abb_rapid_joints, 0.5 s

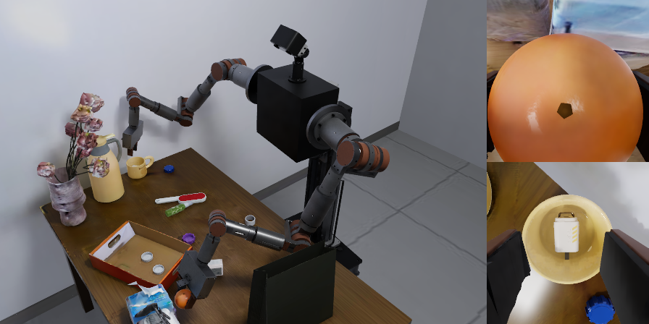R joints -83 53 123 -103 27 118 32, 587 -618 145, 14 -14 -98, -69 -72 0, 41. L joints -112 -93 110 -90 11 87 -33, 739 302 107, 50 2 -87, 3 -100 -1, 61. Torso joints 552. Base. Head 0 50. Camera 1065 1203 1307, -44 -70 -56, -85 53 0
T_ROB_R: MoveAbsJ [-82.6,53.3,123.2,-103.3,27.0,118.0,31.7], vmax, fine, tool0;
T_ROB_R: g_MoveTo 41.2;
T_ROB_L: MoveAbsJ [-112.2,-93.1,110.3,-90.2,10.6,86.6,-33.4], vmax, fine, tool0;
T_ROB_L: g_MoveTo 60.8;
Set_torso [552.0];
Set_base [0.0,0.0,0.0];
Set_head [0.0,49.9];

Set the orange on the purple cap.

T_ROB_R: g_MoveTo 40.6;
T_ROB_L: MoveAbsJ [-119.8,-93.2,110.2,-97.5,8.7,99.9,-31.5], vmax, fine, tool0;
T_ROB_L: g_MoveTo 56.0;
Set_head [0.0,49.8];
